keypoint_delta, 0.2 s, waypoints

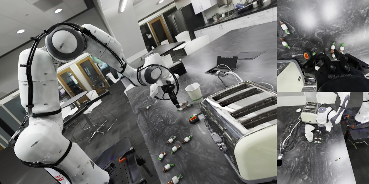R 37 439 750, 2 100 2, 12 -3 99, 42. Camera 512, -17 31 93, 88 47 0

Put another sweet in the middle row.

R507506521492500490497503498
